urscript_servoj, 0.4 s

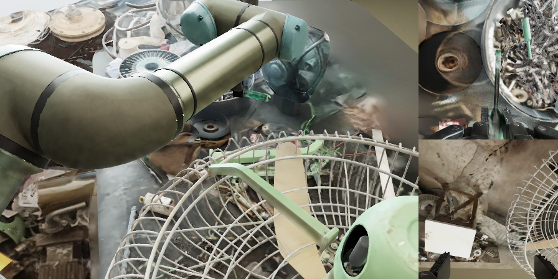R joints 46 -128 111 -94 -71 -42, 368 -356 408, 46 1 -89, -3 100 0, 88. L joints 103 -32 38 -105 -87 67, 832 654 100, 14 10 -99, 78 60 17, 16. Camera 147 -3 745, 51 57 -65, 74 -67 0
servoj([0.8009, -2.2287, 1.9413, -1.6478, -1.2407, -0.7266]) # right
rq_move(0) # right
servoj([1.8062, -0.5608, 0.6587, -1.8271, -1.5183, 1.1702]) # left
rq_move(208) # left

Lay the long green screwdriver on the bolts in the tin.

servoj([1.8655, -0.5380, 0.6812, -2.0705, -1.3993, 1.3025]) # left
rq_move(255) # left
